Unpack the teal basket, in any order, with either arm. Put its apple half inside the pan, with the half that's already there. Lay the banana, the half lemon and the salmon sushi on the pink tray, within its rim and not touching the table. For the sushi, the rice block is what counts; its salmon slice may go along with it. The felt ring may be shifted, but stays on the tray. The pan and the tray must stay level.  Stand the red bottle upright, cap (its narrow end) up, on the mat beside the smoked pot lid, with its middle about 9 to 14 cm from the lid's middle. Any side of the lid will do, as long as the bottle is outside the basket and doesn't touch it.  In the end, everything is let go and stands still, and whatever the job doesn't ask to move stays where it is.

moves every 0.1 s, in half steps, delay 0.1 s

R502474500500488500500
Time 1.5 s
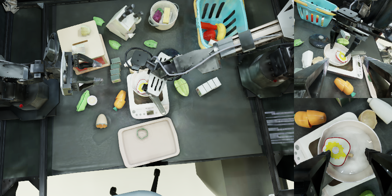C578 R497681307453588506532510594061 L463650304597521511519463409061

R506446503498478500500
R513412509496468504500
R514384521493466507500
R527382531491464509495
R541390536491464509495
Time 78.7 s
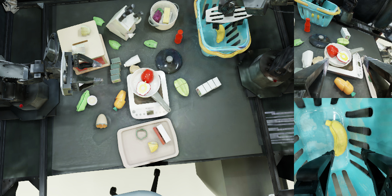C578 R577678361528594518596472497047 L463650304597521511519463409061

R506512501
R506512501
R504508500
R502504500
hold
hold
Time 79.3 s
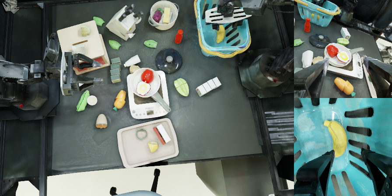C578 R578679361529594517596471496047 L463650304597521511519463409061

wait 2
R498518502496500502500
R496536504494496501500
R496530502494496501500
R498530502494496499500
R500532500494496499500
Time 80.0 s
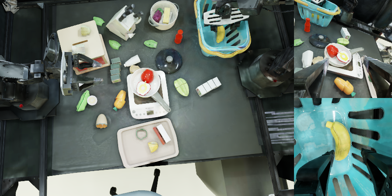C578 R577684362529595514596471497047 L463650304597521511519463409061

R498526500
R500520500
R500520500
R502520500
R502514500
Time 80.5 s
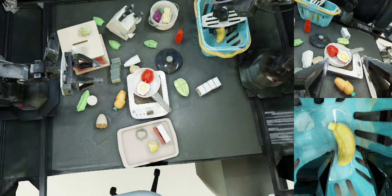C578 R577690362529595513596471499046 L463650304597521511519463409061

R502514502
R502516500
R502516500
R502512500
R502506500500500500460
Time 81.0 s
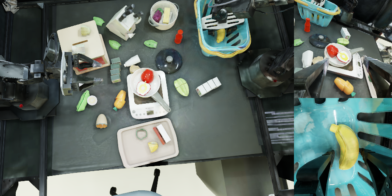C578 R577692363529595513596471499046 L463650304597521511519463409061

R504504498500500500460
R502502500500500500468
R502502498500500500469
R502500500500500500469
R502500500500500500470
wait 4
R502478500
R502458500
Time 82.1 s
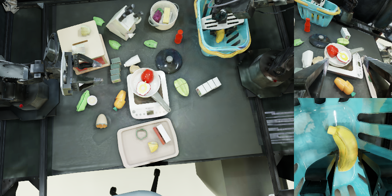C578 R578693363529595513596471499031 L463650304597521511519463409061

R500430500
R496412502
R482388496501498506490
R475372490501496510490
R464364477501490514490
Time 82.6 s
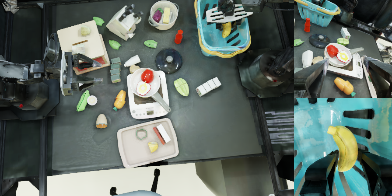C578 R579678361530595512595470499031 L463650304597521511519463409061

R457364466499488516490
R444378449498484520490
R436394436498484520490
R432424427498484518490
R434448428497488516490
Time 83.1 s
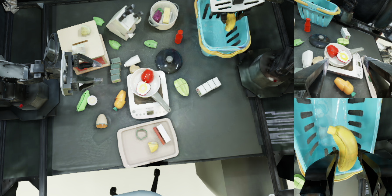C578 R569653351519597512598480507031 L463650304597521511519463409061

R447466443499490514490
R449478443499490512490
R443482439499492512490
R449486443497492510490
R447494443497490510490
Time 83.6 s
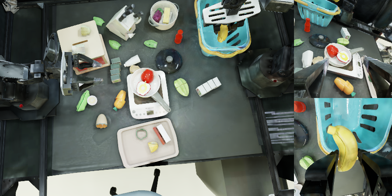C578 R561650339513598511598485512031 L463650304597521511519463409061

R441498438497492510490
R443498439497492510490
R442500434497490510490
R440502432497490510490
R438502428497490512490
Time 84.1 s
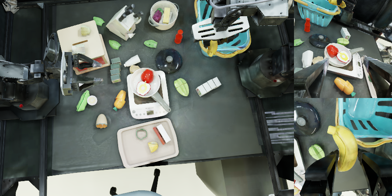C578 R552652327509599510598489515031 L463650304597521511519463409061

R437502424497490512490
R437502424495490512490
R437502424495490512490
R455498446497492510490
R455496444497492510490
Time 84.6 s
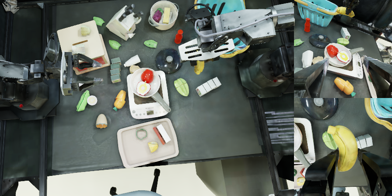C578 R541655313503600509598495520031 L463650304597521511519463409061

R448496437495492512490
R439500424495492512490
R455496442497492510490
R455496440497492510490
R450496435495492510490
